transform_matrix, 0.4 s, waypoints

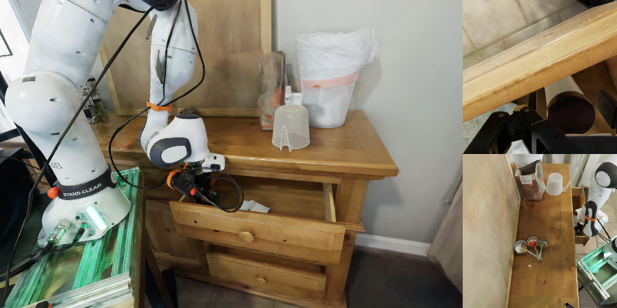R 287 40 -178, 0 0 -100, -50 87 0, 65. Camera 234 -586 355, 23 85 -47, 95 -31 -10
matrix: -0.867 -0.498 -0.003 0.287 -0.498 0.867 0.000 0.040 0.003 0.001 -1.000 -0.178; gripper: 0.065

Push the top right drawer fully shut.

matrix: -0.841 -0.540 0.017 0.296 -0.540 0.841 0.014 0.025 -0.022 0.002 -1.000 -0.097
